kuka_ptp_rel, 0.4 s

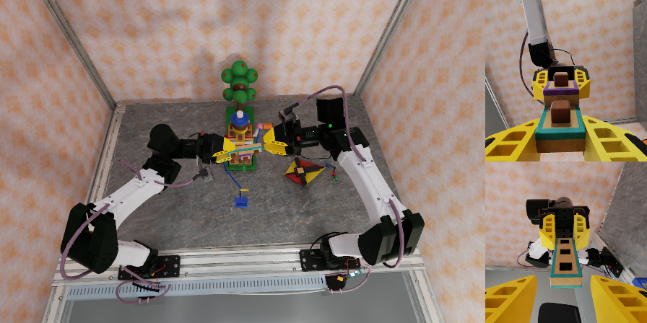R joints 12 75 76 -38 -77 41, 245 -89 359, -3 99 -14, 19 -13 -97, 47. L joints -24 79 52 40 70 90, 236 12 343, -13 -99 8, 19 -10 -98, 31. Camera -175 4 956, 52 -3 -85, -5 -100 0

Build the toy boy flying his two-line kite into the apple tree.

R: PTP_REL {A1 -0.50, A2 0.61, A3 1.07, A4 -2.94, A5 -0.37, A6 -2.34}
R: GRIP(46.9)
L: GRIP(0.0)
